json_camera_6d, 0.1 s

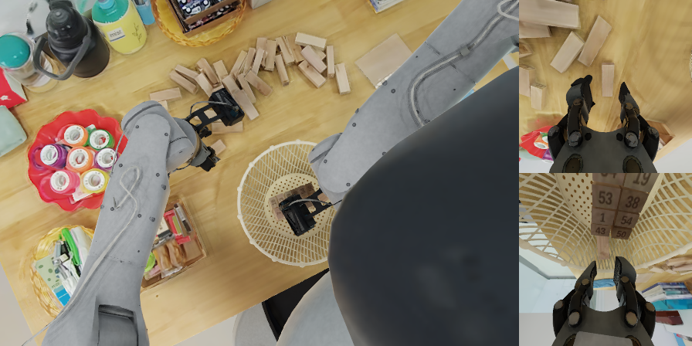R 158 17 877, 15 8 99, -51 -85 14, 31. L -109 -47 940, 20 2 98, 61 78 -15, 45. Camera 946, 0 -19 -98
{"right": {"position": [0.158, 0.017, 0.877], "rotation": [-0.848, 0.523, 0.084, -0.509, -0.849, 0.142], "gripper": 0.031}, "left": {"position": [-0.109, -0.047, 0.940], "rotation": [0.763, -0.631, -0.143, 0.614, 0.776, -0.146], "gripper": 0.045}}

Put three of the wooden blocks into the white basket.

{"right": {"position": [0.164, -0.010, 0.854], "rotation": [-0.910, 0.414, -0.004, -0.412, -0.905, 0.111], "gripper": 0.032}, "left": {"position": [-0.106, -0.045, 0.951], "rotation": [0.765, -0.628, -0.143, 0.610, 0.778, -0.151], "gripper": 0.044}}
